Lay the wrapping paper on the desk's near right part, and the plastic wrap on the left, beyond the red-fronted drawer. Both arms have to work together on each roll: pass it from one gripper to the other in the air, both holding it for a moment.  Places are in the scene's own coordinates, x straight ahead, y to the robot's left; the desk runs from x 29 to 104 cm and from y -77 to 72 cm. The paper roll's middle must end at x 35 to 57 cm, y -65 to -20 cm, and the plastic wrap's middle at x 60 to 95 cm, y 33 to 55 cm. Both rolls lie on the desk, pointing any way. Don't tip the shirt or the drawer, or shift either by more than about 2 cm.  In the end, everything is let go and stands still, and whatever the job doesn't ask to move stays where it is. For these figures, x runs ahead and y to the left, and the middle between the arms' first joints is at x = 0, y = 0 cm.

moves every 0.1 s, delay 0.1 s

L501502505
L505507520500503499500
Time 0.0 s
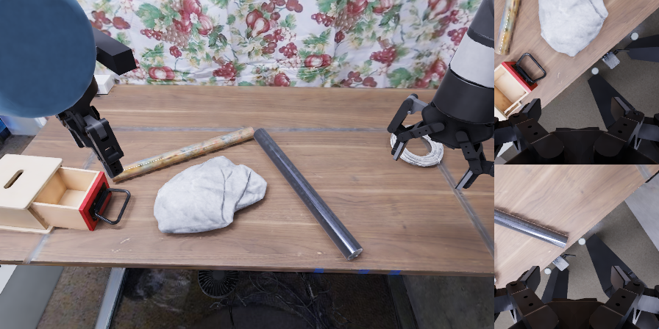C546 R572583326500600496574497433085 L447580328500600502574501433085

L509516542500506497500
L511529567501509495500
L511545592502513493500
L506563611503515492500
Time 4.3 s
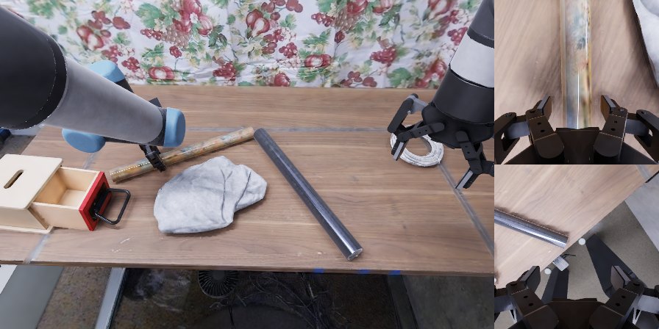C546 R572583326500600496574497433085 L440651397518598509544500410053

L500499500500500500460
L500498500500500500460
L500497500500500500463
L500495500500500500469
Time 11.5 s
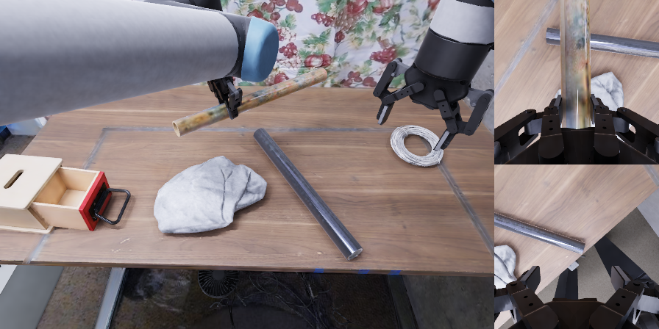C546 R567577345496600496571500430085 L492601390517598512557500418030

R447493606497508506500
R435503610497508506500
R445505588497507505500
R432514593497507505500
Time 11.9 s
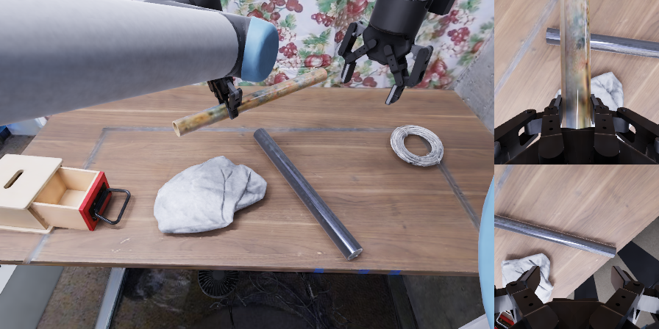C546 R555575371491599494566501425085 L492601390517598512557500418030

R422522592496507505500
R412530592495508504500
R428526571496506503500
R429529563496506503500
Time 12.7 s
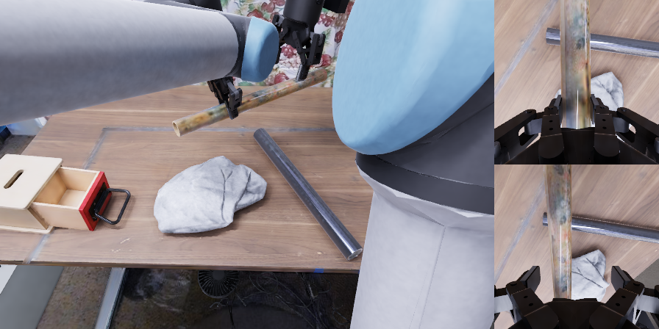C546 R523586405484598489558500418085 L492601390517598512557500418030

R488506509
R494503505
R497501503
R498500502
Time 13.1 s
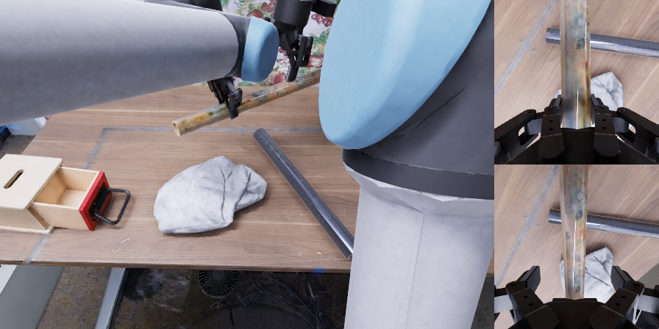C546 R519588408483598488557500418085 L492601390517598512557500418030

R498500502
hold
hold
hold
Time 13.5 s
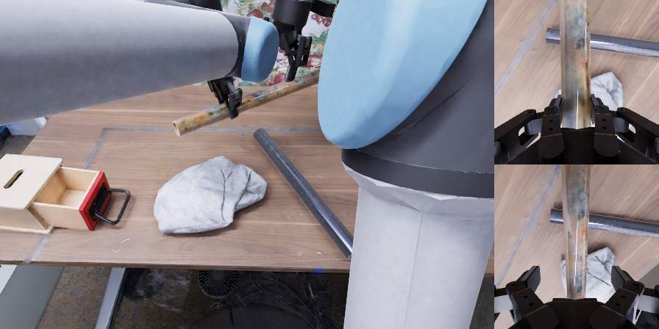C546 R519588409483598488557500418085 L492601390517598512557500418030

hold
R498513499
R494538496
R491551494
R492546494
R494534494
R497521496
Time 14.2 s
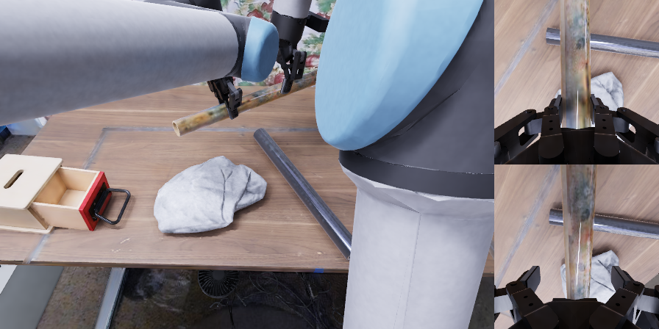C546 R517597408483598489557501418085 L492601390517598512557500418030

R499512497
R500507497
R500505498
R500504498
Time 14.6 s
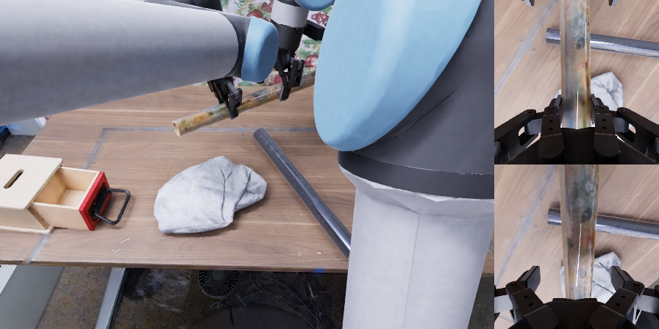C546 R516600408483598489557501418085 L492601390517598512557500418030

R500503498
R500503498
R500503498
R500502498
R500502498
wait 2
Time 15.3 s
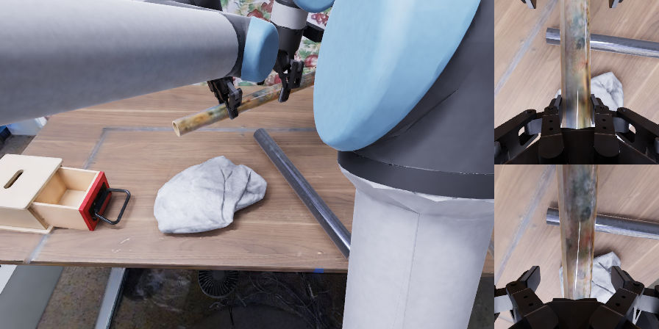C546 R516601407483598488557500418085 L492601390517598512557500418030

hold
hold
R501499500500500500460
R501499500500500500460
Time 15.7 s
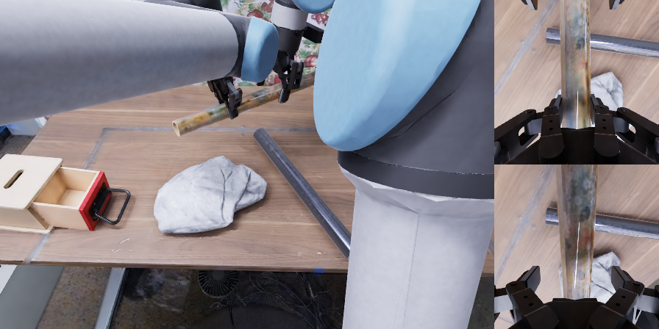C546 R516601407483598488557500418085 L492601390517598512557500418030

R501499500500500500460
hold
R501499500500500500460
R500499500500500500460
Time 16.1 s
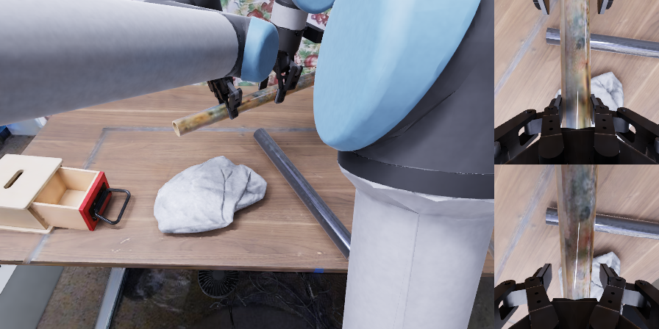C546 R516601407483598488557500418052 L492601390517598512557500418030

R500499500500500500460
R500499500500500500460
R500499501500500500466
R500499501500500500469
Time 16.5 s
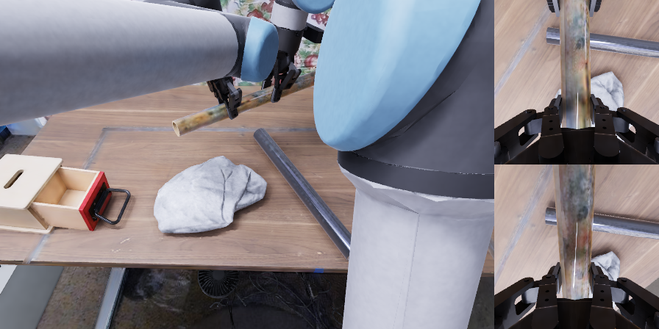C546 R516601407483598488557500418031 L492601390517598512557500418030

R500499501500500500469
R500499501500500500469
hold
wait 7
L500499499500500500540
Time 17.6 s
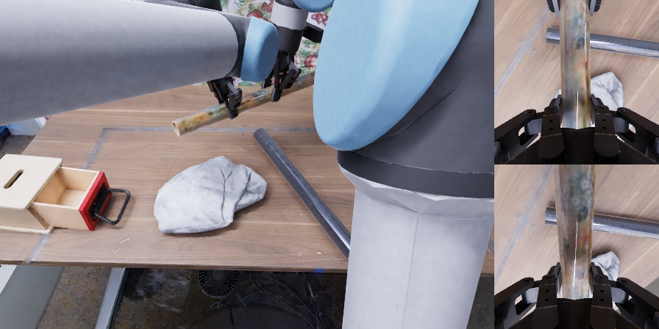C546 R516601407483598488557500418031 L492601390517598512557500418030

L500499499500500500540
L500498499500500500540
L500497499500500500540
L499492498500500500540
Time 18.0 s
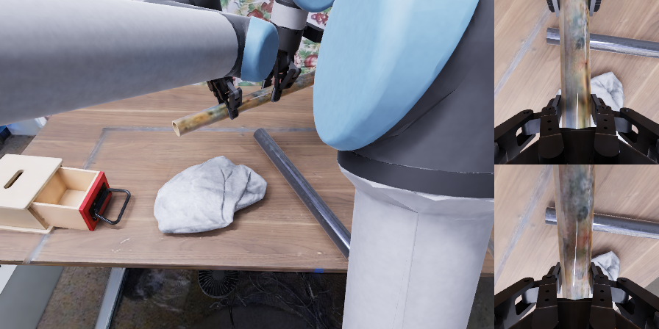C546 R516601407483598488557500418031 L492601390517598512557500418042

L498486498500500500536
L497481498500500500522
L497477498500500500515
L496475498500500500512
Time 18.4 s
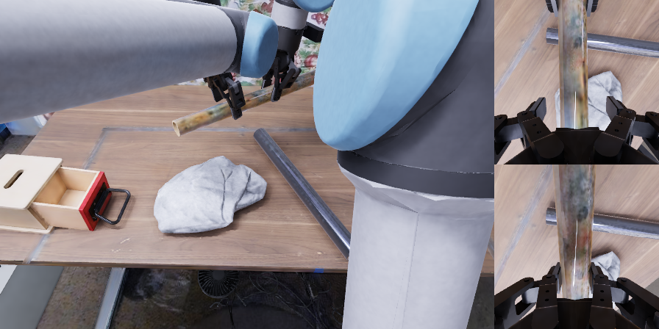C546 R516601407483598488557500418031 L492598389517598512557500418078

L495474498
L495473498
L495473498
L496477499
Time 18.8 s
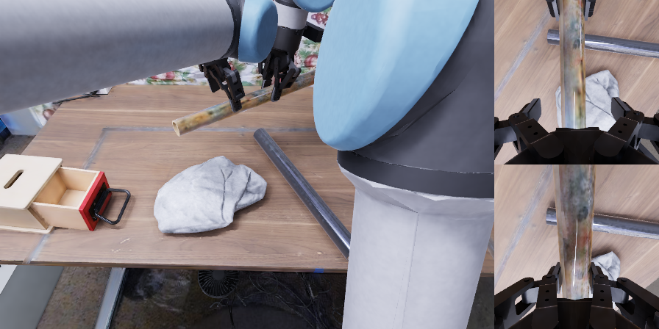C546 R516601407483598488557500418031 L491593389517598511557500418085

L497483499
L497489500
L498493500
L498496501
